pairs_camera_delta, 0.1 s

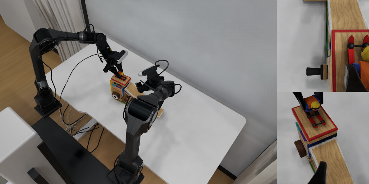R 30 -53 1198, -44 -18 88, 84 -42 33, 77. L -105 -105 1285, 42 73 53, -52 68 -52, 28. Camera 1182, 0 -61 -79

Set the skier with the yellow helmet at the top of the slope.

R: position x=+0 y=+0 z=+0 rotation rx=+0.0 ry=+0.0 rz=-0.1 grip=+1 | L: position x=-2 y=+2 z=+3 rotation rx=+0.1 ry=-0.5 rz=+0.3 grip=-28
